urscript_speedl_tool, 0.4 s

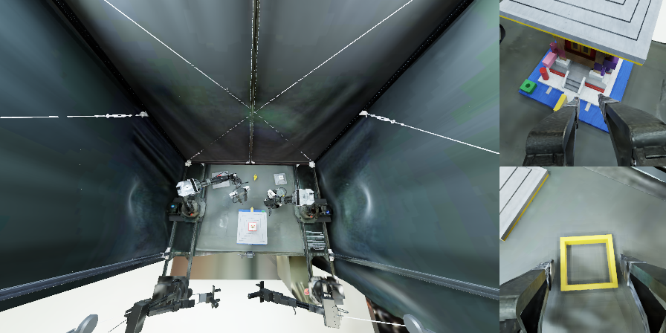R 273 1216 302, 62 65 43, 57 1 -82, 63. L -28 1058 204, 34 52 -79, -91 -5 -42, 18. Camera 1234, 1 90 43, 100 -1 0

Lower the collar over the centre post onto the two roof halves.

speedl(in_tool([0.003, 0.001, 0.007, 0.00, 0.00, 0.00]), a=5) # right
rq_move(0) # right
speedl(in_tool([0.000, 0.000, 0.000, 0.00, 0.00, 0.00]), a=5) # left
rq_move(180) # left
